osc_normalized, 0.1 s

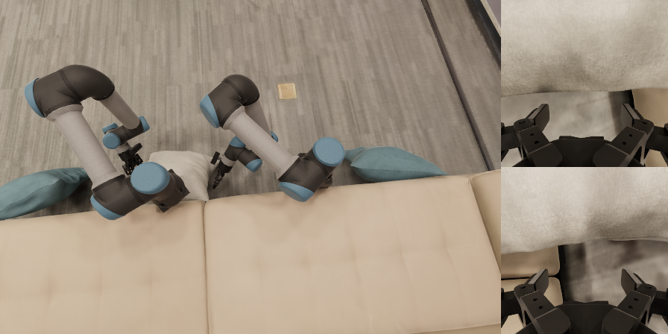R 83 149 123, -49 55 -67, 70 -20 -68, 85. L 200 563 117, -71 -23 -67, -71 19 68, 85. Camera -294 10 1534, 30 -5 -95, -15 -99 0

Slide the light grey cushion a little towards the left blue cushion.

[0.000, 0.004, -0.001, 0.000, 0.000, 0.000, -1.00, -0.001, -0.004, -0.001, 0.000, 0.000, 0.000, -1.00]
